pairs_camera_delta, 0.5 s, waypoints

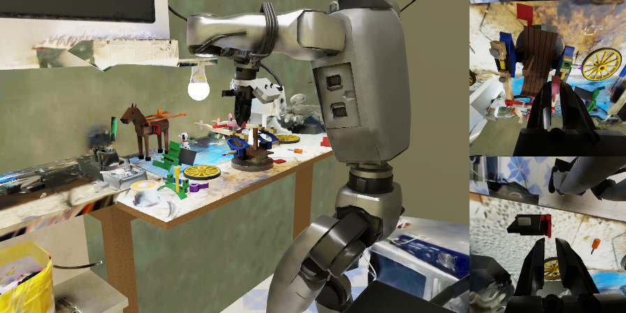R 277 -91 1123, -3 97 26, -52 21 -83, 14. L 17 -84 920, -7 92 38, -67 24 -71, 10. Camera 302, 0 -96 -29

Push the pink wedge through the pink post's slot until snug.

R: position x=+0 y=+0 z=+0 rotation rx=+0.0 ry=+0.0 rz=-0.1 grip=+1 | L: position x=+2 y=-10 z=+18 rotation rx=+0.7 ry=+3.9 rz=+2.2 grip=-10
